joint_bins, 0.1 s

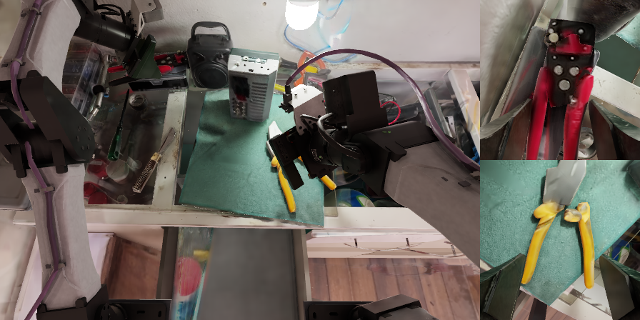R joints 15 81 48 -26 -10 -16, 298 -132 71, 45 30 -84, 55 -84 0, 86. L joints 7 153 151 -71 42 65, 559 210 73, 29 -64 -71, -91 -43 1, 64. Camera 77 -7 568, 41 1 -91, 1 -100 0

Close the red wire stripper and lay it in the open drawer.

128 128 128 128 128 128 254 128 127 129 127 128 128 68
